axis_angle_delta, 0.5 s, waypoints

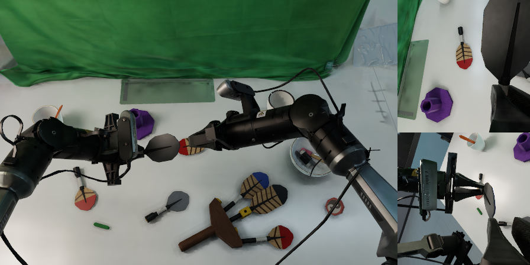R 327 2 267, 12 82 -56, 41 -55 -73, 22. L 341 135 188, 30 -56 -78, -95 -8 -31, 9. Camera 12 15 824, 51 -2 -86, -1 -100 2

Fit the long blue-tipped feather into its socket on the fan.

right position: 0.5 4.2 -2.9; rotation: -0.39 -0.52 0.76 0.7; gripper: 2.2
left position: -0.1 -0.1 0.0; rotation: 0.33 0.94 -0.02 0.1; gripper: 0.0
